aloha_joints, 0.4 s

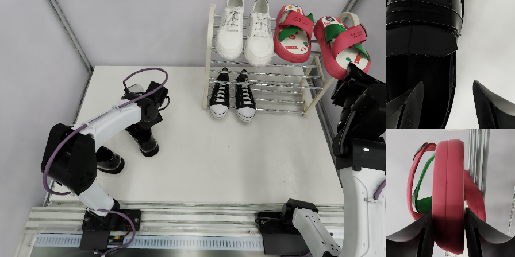R joints -11 50 62 -17 19 92, 311 -386 430, 87 -49 -7, -6 3 -100, 28. L joints -26 97 70 -44 -32 -54, 349 212 107, 48 34 -81, 57 -82 -1, 49. Camera -119 15 861, 51 1 -86, 2 -100 -1
[-0.457, 1.695, 1.217, -0.770, -0.564, -0.949, 0.56, -0.197, 0.866, 1.089, -0.300, 0.329, 1.600, 0.32]

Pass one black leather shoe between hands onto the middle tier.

[-0.394, 1.792, 1.234, -0.724, -0.442, -0.890, 0.56, -0.157, 1.095, 1.150, -0.074, 0.400, 1.620, 0.00]
